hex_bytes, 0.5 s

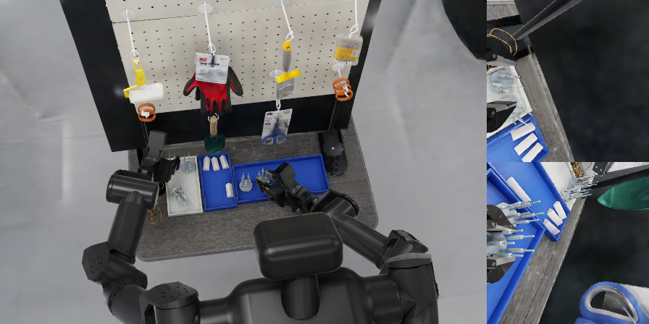R 64 1708 821, -59 47 65, 74 0 68, 30. L -229 1658 862, 20 70 68, 96 0 -28, 44. Camera 1761, 0 89 46, 100 0 0

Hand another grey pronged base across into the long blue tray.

77A802852800800800FFF8007FE9398048097FCFFF
